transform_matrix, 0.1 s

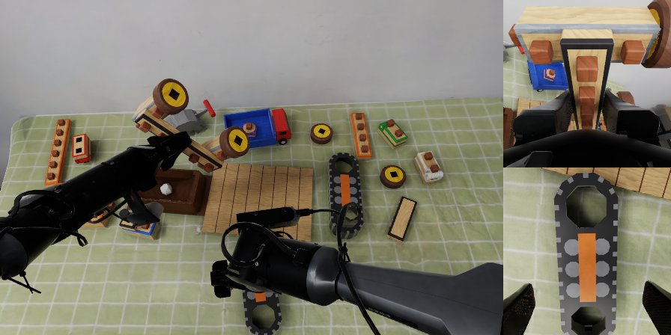R 193 21 81, 17 4 -98, 14 -99 -1, 89. L 373 149 225, 74 -59 -32, -23 -66 71, 31. Camera 13 -3 711, 54 5 -84, 1 -100 -5
right matrix: 0.976 0.139 0.170 0.193 0.135 -0.990 0.036 0.021 0.173 -0.012 -0.985 0.081; gripper: 0.089
left matrix: 0.634 -0.227 0.739 0.373 0.456 -0.662 -0.595 0.149 0.624 0.714 -0.316 0.225; gripper: 0.031

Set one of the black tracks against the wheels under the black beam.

right matrix: 0.975 0.138 0.173 0.192 0.134 -0.990 0.033 0.023 0.176 -0.009 -0.984 0.074
left gripper: 0.018
